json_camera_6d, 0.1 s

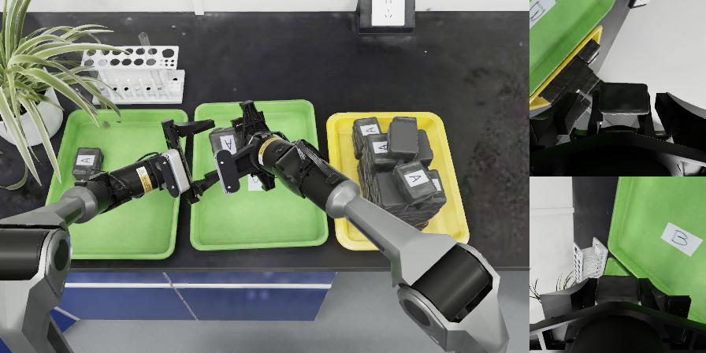R -41 -70 849, -42 -26 87, 23 90 38, 53. L -95 -52 853, 86 -37 36, -23 -90 -37, 84. Camera 896, -1 -48 -88
{"right": {"position": [-0.041, -0.070, 0.849], "rotation": [0.876, -0.361, 0.320, 0.232, 0.897, 0.377], "gripper": 0.053}, "left": {"position": [-0.095, -0.052, 0.853], "rotation": [-0.461, -0.231, 0.857, -0.232, -0.900, -0.368], "gripper": 0.084}}

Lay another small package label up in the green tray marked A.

{"right": {"position": [-0.041, -0.070, 0.849], "rotation": [0.876, -0.362, 0.320, 0.233, 0.897, 0.376], "gripper": 0.012}, "left": {"position": [-0.090, -0.058, 0.855], "rotation": [-0.472, -0.236, 0.849, -0.229, -0.898, -0.377], "gripper": 0.085}}
